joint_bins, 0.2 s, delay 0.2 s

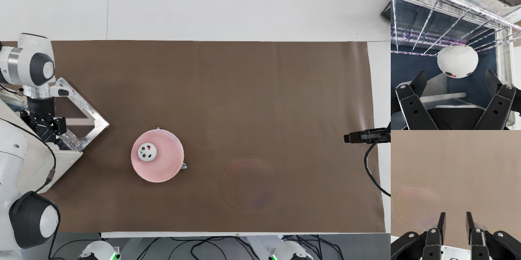R joints 74 -40 -61 -112 -26 93 17, 486 -433 309, -1 15 -99, 7 -99 -15, 29. L joints -3 47 4 -63 16 52 21, 493 524 130, -86 19 -48, -22 -97 2, 82. Camera 448 -7 879, 11 0 -99, 0 -100 0

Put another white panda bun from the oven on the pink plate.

128 128 128 128 128 128 128 84 129 119 127 112 128 137 127 237
